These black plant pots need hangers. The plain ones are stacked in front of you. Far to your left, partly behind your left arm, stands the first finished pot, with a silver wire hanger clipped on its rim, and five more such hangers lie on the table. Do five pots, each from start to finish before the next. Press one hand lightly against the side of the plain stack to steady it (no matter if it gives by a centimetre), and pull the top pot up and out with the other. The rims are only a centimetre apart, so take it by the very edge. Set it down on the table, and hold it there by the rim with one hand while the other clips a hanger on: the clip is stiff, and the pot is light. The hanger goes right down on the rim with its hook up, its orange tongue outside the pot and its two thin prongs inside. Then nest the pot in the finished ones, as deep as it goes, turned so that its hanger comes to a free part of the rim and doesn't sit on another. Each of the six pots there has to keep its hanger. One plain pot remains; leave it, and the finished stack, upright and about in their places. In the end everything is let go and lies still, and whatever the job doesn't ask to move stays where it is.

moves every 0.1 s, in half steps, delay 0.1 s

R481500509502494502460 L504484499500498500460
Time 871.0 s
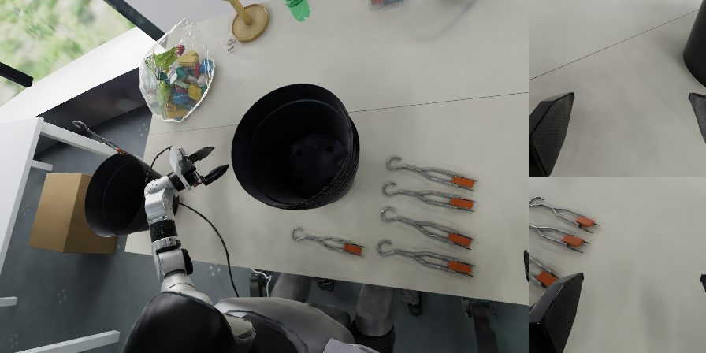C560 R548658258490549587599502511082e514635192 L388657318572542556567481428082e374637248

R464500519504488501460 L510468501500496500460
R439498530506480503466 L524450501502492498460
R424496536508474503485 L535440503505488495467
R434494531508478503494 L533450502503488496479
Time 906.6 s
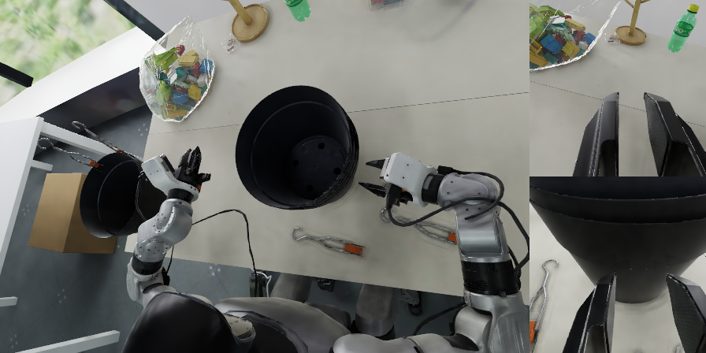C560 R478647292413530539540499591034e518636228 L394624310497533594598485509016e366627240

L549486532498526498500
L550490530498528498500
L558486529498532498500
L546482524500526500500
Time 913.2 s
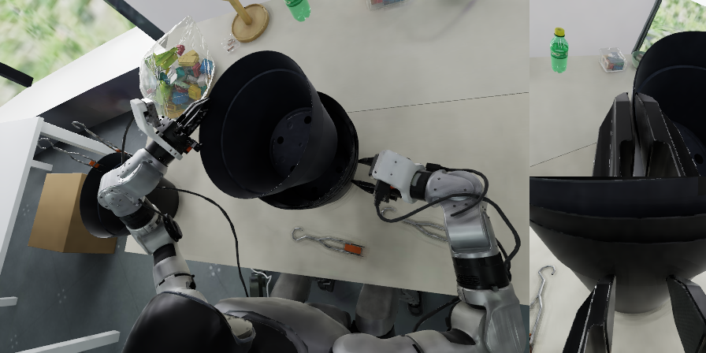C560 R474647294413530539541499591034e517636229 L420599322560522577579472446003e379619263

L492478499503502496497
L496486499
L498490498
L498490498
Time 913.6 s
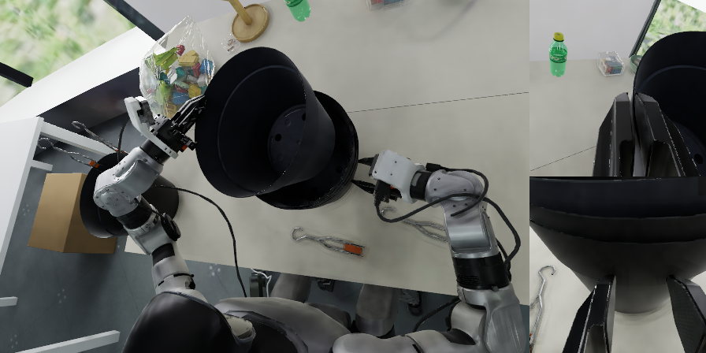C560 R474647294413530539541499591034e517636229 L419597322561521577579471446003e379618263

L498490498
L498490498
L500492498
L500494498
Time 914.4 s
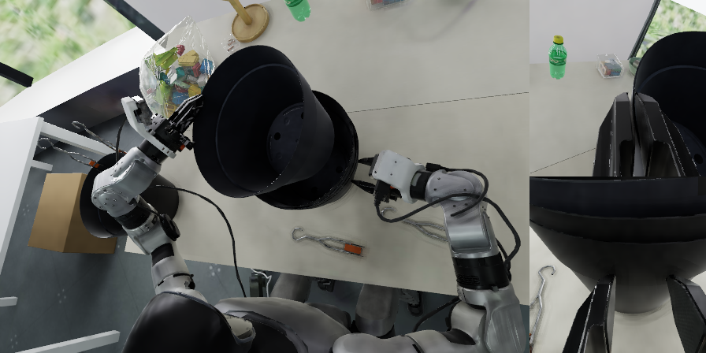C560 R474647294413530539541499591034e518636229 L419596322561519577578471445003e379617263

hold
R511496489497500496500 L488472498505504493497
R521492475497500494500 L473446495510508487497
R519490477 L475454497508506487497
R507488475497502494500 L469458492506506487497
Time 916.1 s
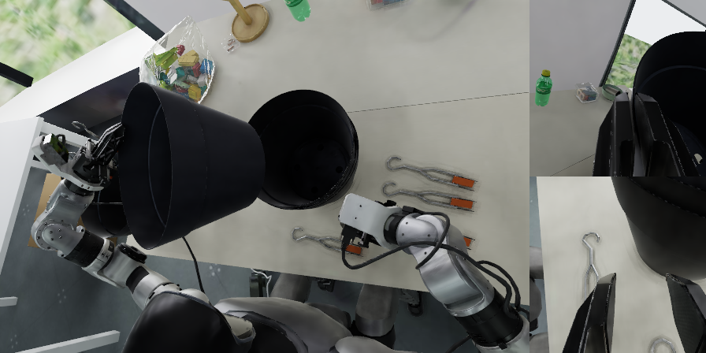C560 R468649272426559532539500592034e524625219 L391580305574496567562465429003e366610246

R486528470487498480500 L461512461506506501497
R486530472487498476500 L454528460501506506497
R491526477489498479500 L462530471497504508497
R495532474485498480500 L466532470498504512497
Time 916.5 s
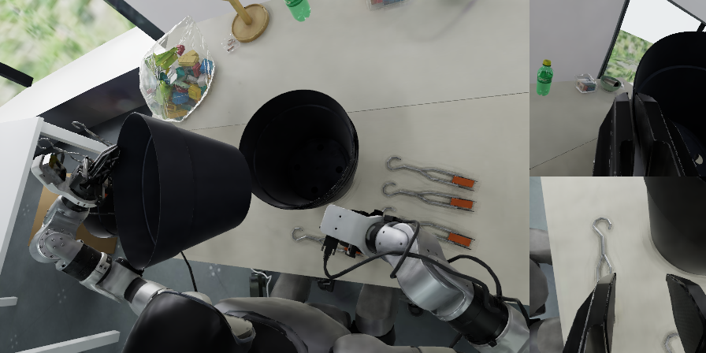C560 R465651268433569527536498593034e524623224 L384585299577496564559465427003e363612240

R495536478487500478500 L463540467496506515497
R494530483489498479500 L464546472494504515497
R497534480487498480500 L472552473494504517497
R502534484489500479500e494486529 L476564475492504519497
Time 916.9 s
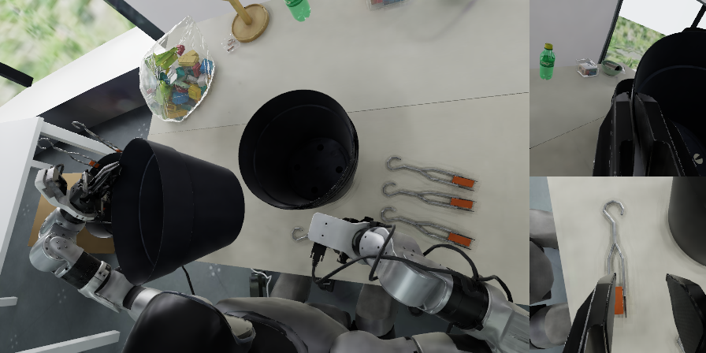C560 R463655264441578522533498594034e522623231 L378591294579503561559468426003e362613235

R498534484489498479500e490482534 L478582475487504526497
R502528488490500485500 L487554481493504521497e496502470
R498528488490500487500 L499556490493502521497e496504470
R501528494492500485500 L509564495493504521497
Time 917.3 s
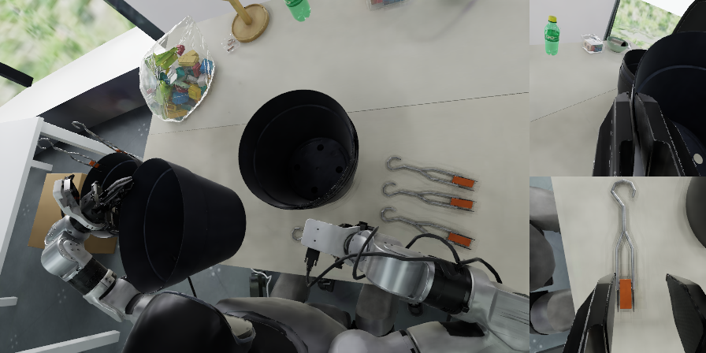C560 R462660262449584518530497595034e520621237 L374603290579516560561470427003e361617231

R499528492492498483500e486486532 L514578498493504525497
R505524495492500487500e494478517 L512562498493502521497
R503528494492500487500 L512568502490500519497
R499532496492500487500 L515576504490498519497
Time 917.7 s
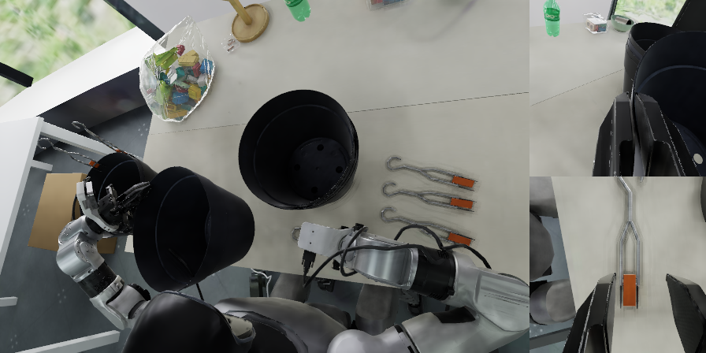C560 R461663260456588515526497596034e518620241 L376613290577525558563475427003e361620227

R499534496494498483500 L517588506489498522497e503518475
R506528497494500485500e487486522 L513570504490498519497e501506478
R506528499496502488500e492484515 L512556500494502513497
R506528501497504490500 L510546501497502506497
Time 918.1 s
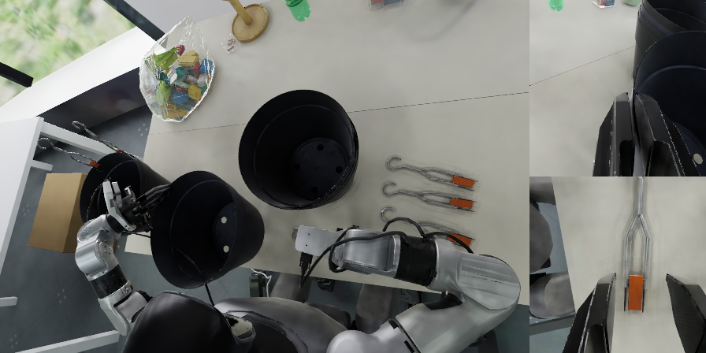C560 R461668259463592512523497597034e515620246 L378625291573536558567479429003e362623224

R502528500495502493500 L506548499497500504497
R503522506499502494500 L504544499495498507497
R505518507501502494500 L502538498497498506497
R505516509501502494500e497492506 L502532498497500504497
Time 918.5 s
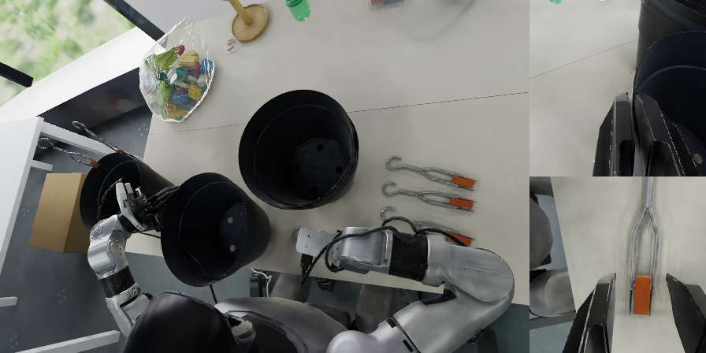C560 R461671258465593509522498597034e514619247 L380631291573537558567480429003e362626223

R505514505e497488506 L502528498
R503512508 L502526498495500505497
R503514506499504496500 L500526498495500505497
R503512510 L499526496497500504497
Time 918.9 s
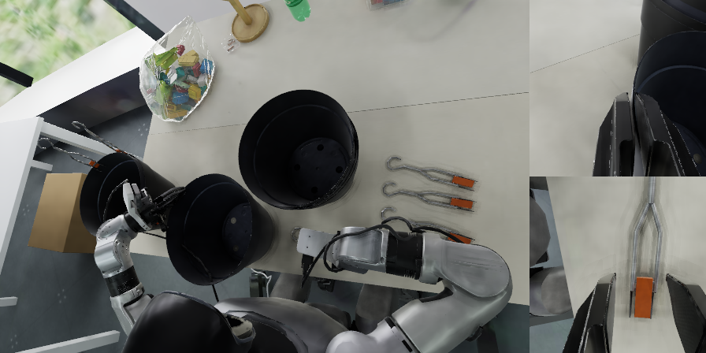C560 R461673258467594509522498598034e513619248 L380634292572538558567480429003e363628223

R503508508 L499520496
R505504507 L497514496
R505504507 L499510496
R505504505 L499510496
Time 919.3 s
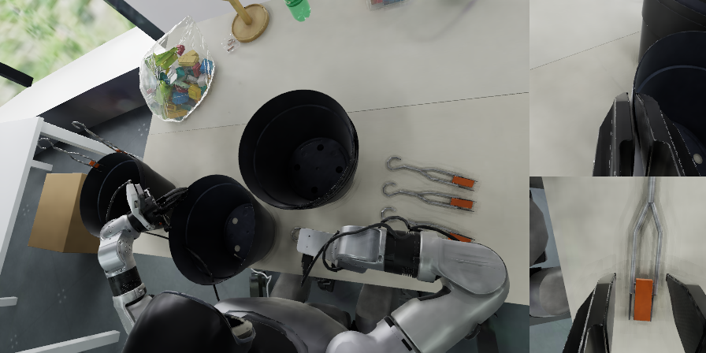C560 R461674258468594509522498598034e513619249 L380636292572538558567480429003e363628222

R503504506 L497510496
R503502506 L497510496
R503502504 L497508496
L499508496
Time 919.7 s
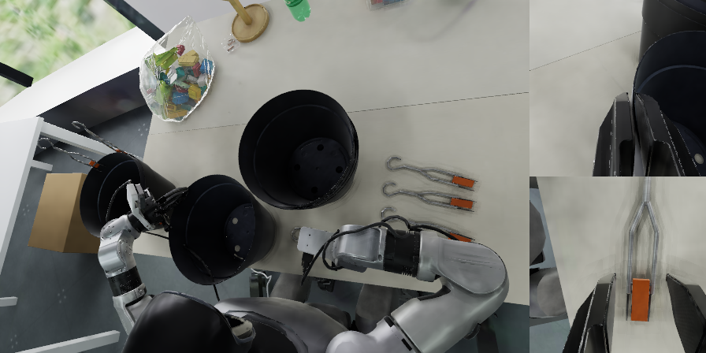C560 R461675259469594510523498597034e513619249 L380636292572539558567481429003e363628222

L499506496
L500504498
L499504496
L500504498
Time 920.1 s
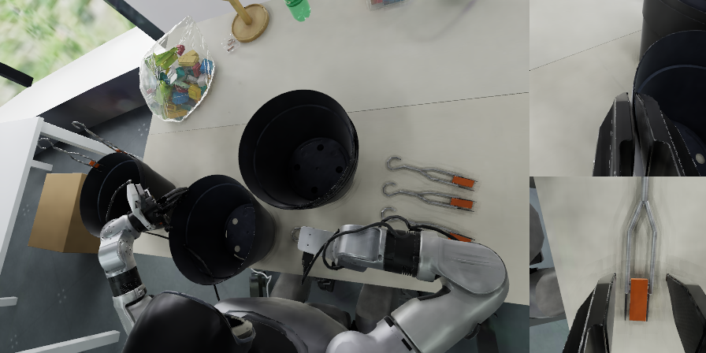C560 R461675259469595510523497597034e513619249 L380636292572539558567481429003e363628222

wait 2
R500508500
R498516502
R496522503
R494524503
R494520503
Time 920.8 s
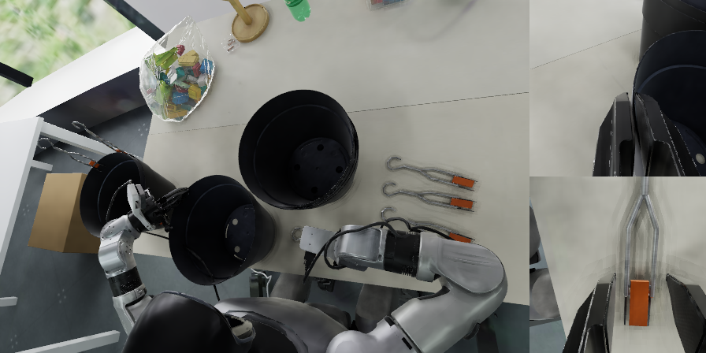C560 R461678259470595510524498597034e513621248 L380636292572539558567481429003e363628222

R496514503
R496506503
R496502501
R496500501500500500467
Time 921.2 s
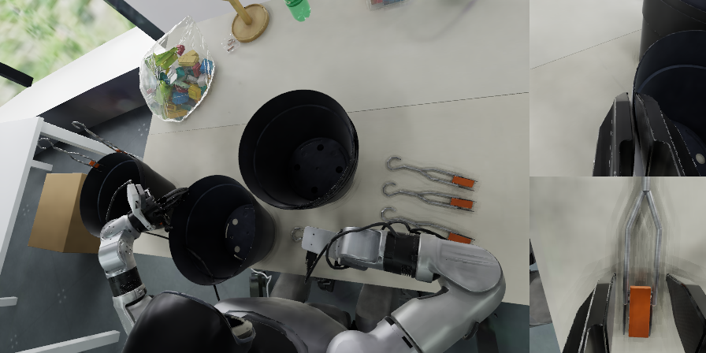C560 R461680259470595510524498597034e513623248 L380636292572539557567481429003e363628222

R496500501500500500467
R498500498500500500478
R498500498500500500478
R498500498500500500478
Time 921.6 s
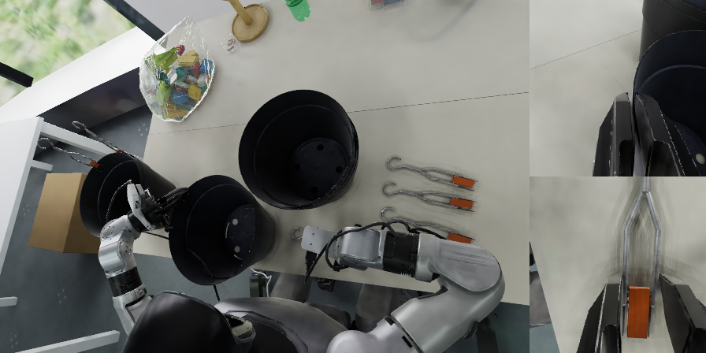C560 R461680260470595510524497597023e513623248 L380636292572539558567481429003e363628222

R498482500501500504490
R498462500501498510490
R496444503501496526490
R491434505503494540490
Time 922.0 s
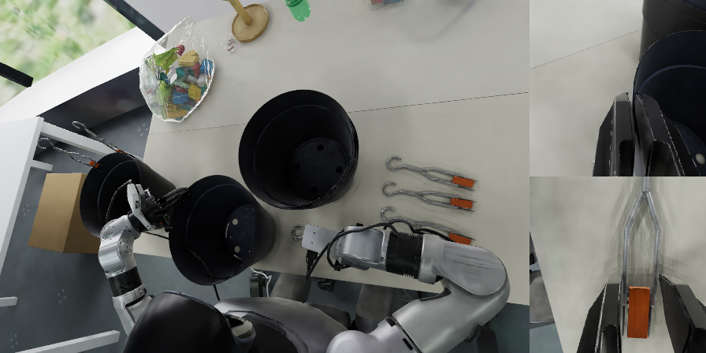C560 R462677259467594510525499597023e514621246 L380636292572539558567481429003e363628222

R488440514508494547490
R481446513511490551490
R481452511511490551490
R481452513513490553490
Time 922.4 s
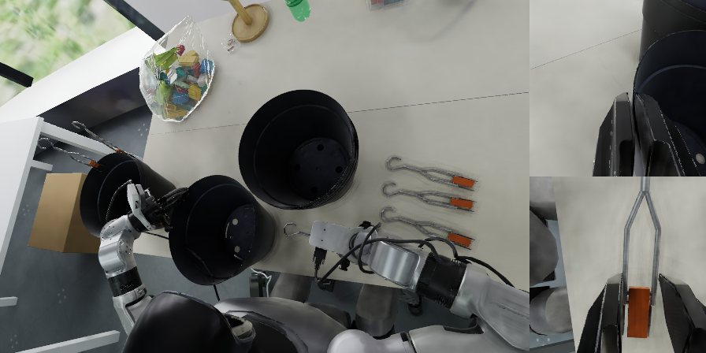C560 R461669260444583510525505597023e522616234 L380636292572539558567481429003e363628222

R482452515513492551490
R483454512515494550490
R483452508515494550490
R482450504515494550490
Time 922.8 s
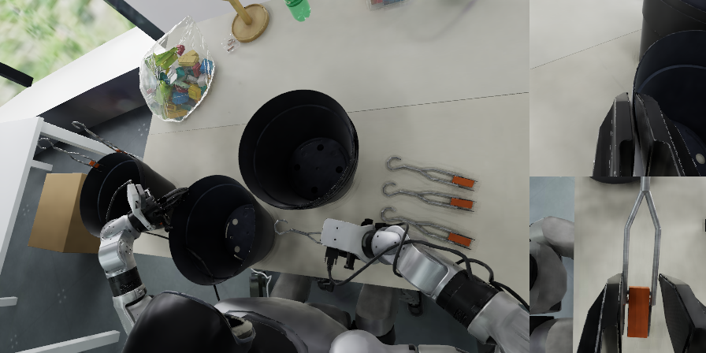C560 R458663261422562511521508597023e524615226 L380636292572539558567481429003e363628222

R480446503517494550490
R478444499516494548490
R473442495516496548490
R467440494516496548490
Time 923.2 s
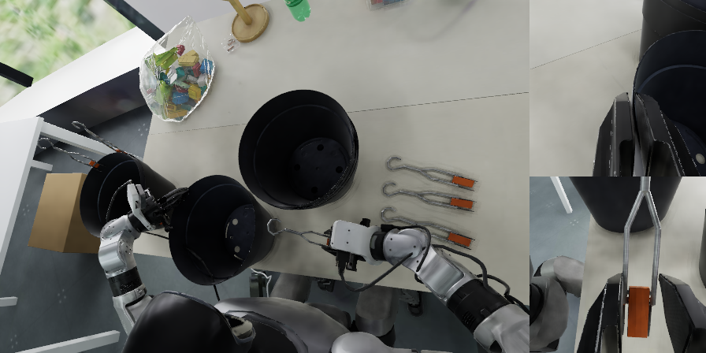C560 R455656261408536513517507598023e525618222 L380636292572539557567481429003e363628222

R463438493515498549490
R459436493515498549490
R457436494515502549490
R453436496515504549490
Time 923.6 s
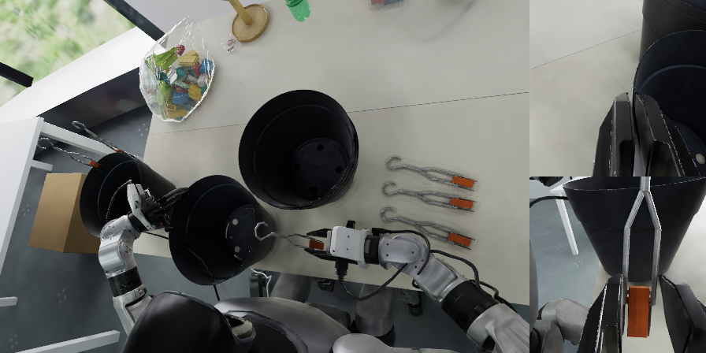C560 R448646260401508514514504599023e523625222 L380636292572539557567481429003e363628222

R451438496514506547490
R449440497514506547490
R449442497512506547490e456578506
R451442498512508547490e446580505
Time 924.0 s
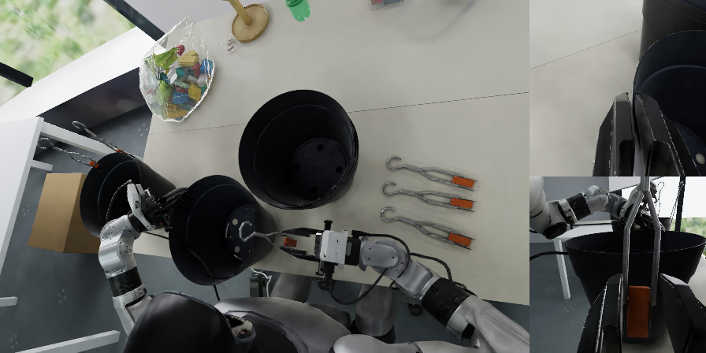C560 R438635261404478518518502598023e518636224 L380636292572539557567481429003e363628222

R454440504514510545490
R456438504516510542490
R466448501513508535490
R475460495510504527490
